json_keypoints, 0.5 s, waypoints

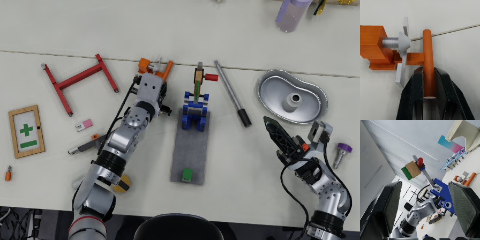R 304 -170 150, 64 69 32, 50 -7 -86, 55. L 438 67 10, 83 -28 -47, -32 -95 0, 12. Camera 68 2 925, 29 1 -96, 5 -100 0
{"right": {"points": [227.0, -253.8, 111.3, 285.7, -167.9, 181.8, 323.0, -172.9, 117.3]}, "left": {"points": [337.8, 100.7, 66.9, 432.6, 51.4, 10.2, 443.0, 81.7, 10.2]}}

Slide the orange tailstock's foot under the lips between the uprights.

{"right": {"points": [226.8, -253.6, 111.3, 285.2, -167.7, 182.2, 323.0, -172.7, 117.0]}, "left": {"points": [337.9, 102.2, 92.5, 435.3, 59.1, 36.3, 441.6, 78.1, 36.3]}}
